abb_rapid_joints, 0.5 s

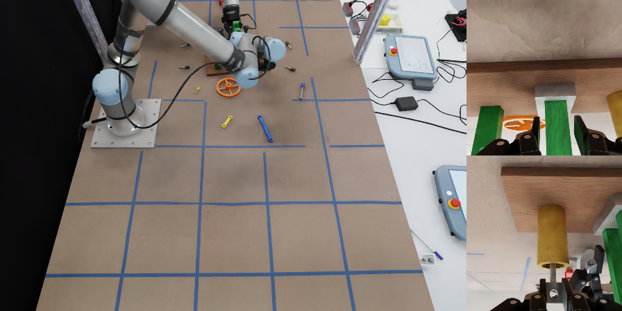R joints 90 -63 106 -120 -35 74, 541 -21 117, -12 83 -55, -99 -13 1, 20. L joints -95 -112 -132 -12 44 -107, 446 12 62, 11 -73 -67, 99 13 2, 38. Camera 426 -1138 1018, 0 51 -86, 100 -1 0
T_ROB_R: MoveAbsJ [90.1,-63.3,106.5,-120.5,-35.0,74.0], vmax, fine, tool0;
T_ROB_R: g_MoveTo 19.9;
T_ROB_L: MoveAbsJ [-94.5,-112.4,-132.2,-11.7,44.1,-107.2], vmax, fine, tool0;
T_ROB_L: g_MoveTo 37.8;

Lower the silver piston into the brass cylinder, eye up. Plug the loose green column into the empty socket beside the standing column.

T_ROB_R: MoveAbsJ [90.1,-62.3,106.9,-121.8,-35.0,74.0], vmax, fine, tool0;
T_ROB_R: g_MoveTo 0.4;
T_ROB_L: g_MoveTo 38.1;
